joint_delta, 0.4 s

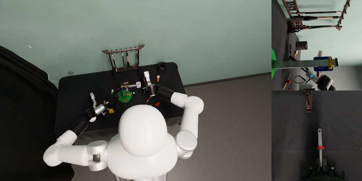R joints 73 27 -101 -71 113 18 -40, 601 -118 28, 61 7 -79, 12 -99 0, 6. L joints -25 67 58 -97 -138 24 -31, 435 147 195, 55 -83 -1, 0 -2 100, 21. Camera -40 21 1267, 43 -2 -90, -10 -99 -2

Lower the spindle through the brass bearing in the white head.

R609552468415428639529494 L500500500500500500500501
